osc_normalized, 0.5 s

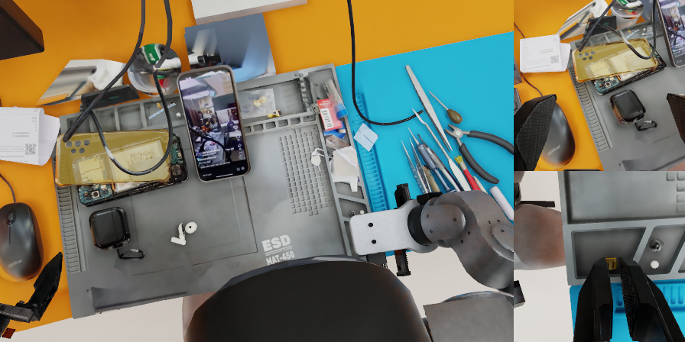R 98 -144 22, 2 42 -91, 100 -6 0, 8. L 162 273 173, 74 -33 -59, -38 -92 4, 82. Camera 104 18 698, 17 -4 -98, -21 -98 0

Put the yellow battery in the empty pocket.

[0.008, -0.001, 0.001, 0.002, -0.004, -0.001, 0.44, 0.000, 0.000, 0.000, 0.000, 0.000, 0.000, -1.00]
